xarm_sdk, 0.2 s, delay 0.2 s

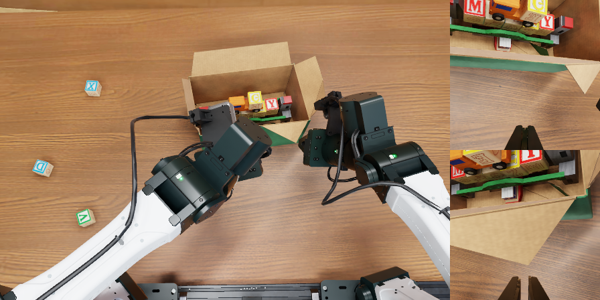R 295 -117 168, 42 41 -81, 9 -91 -41, 4. L 264 15 226, 55 -26 -79, 11 -92 38, 0. Camera 37 37 882, 33 1 -94, -2 -100 -1
right.set_servo_cartesian([294.8, -117.1, 168.1, -153.2, -24.9, -6.2])
right.set_gripper_position(31)
left.set_servo_cartesian([264.0, 15.0, 225.7, 154.7, -28.4, 19.5])
left.set_gripper_position(0)

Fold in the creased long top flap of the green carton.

right.set_servo_cartesian([351.3, -155.5, 213.6, -151.1, -28.2, -6.7])
right.set_gripper_position(129)
left.set_servo_cartesian([264.1, 15.1, 225.7, 154.6, -28.3, 19.5])
